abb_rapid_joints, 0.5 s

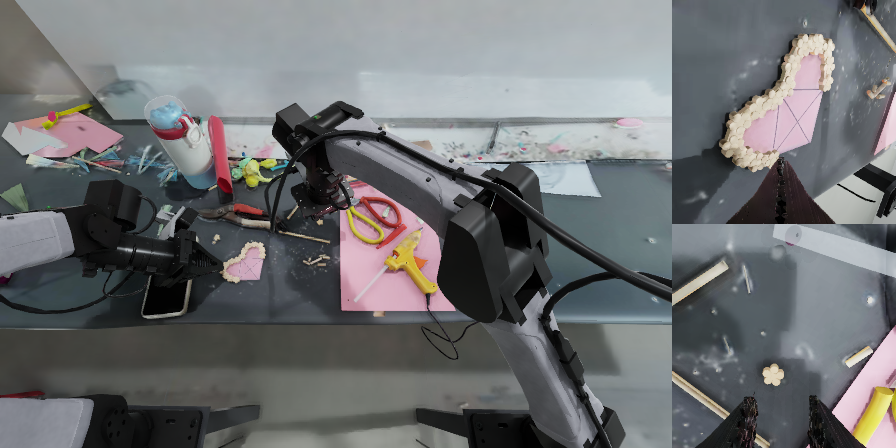R joints 42 142 129 -68 2 12, 389 32 45, 14 8 -99, 49 -87 0, 27. L joints 7 92 44 -35 42 -8, 268 228 42, 15 -66 -74, 15 -72 68, 0. Camera 57 -4 562, 51 1 -86, 1 -100 -1
T_ROB_R: MoveAbsJ [42.2,142.0,129.3,-68.0,2.2,12.2], vmax, fine, tool0;
T_ROB_R: g_MoveTo 27.2;
T_ROB_L: MoveAbsJ [7.0,92.1,43.5,-35.0,41.7,-8.2], vmax, fine, tool0;
T_ROB_L: g_MoveTo 0.0;

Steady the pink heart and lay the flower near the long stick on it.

T_ROB_R: MoveAbsJ [42.5,142.7,130.0,-68.5,1.8,12.8], vmax, fine, tool0;
T_ROB_R: g_MoveTo 25.8;
T_ROB_L: MoveAbsJ [6.8,92.7,43.5,-35.8,43.1,-8.0], vmax, fine, tool0;
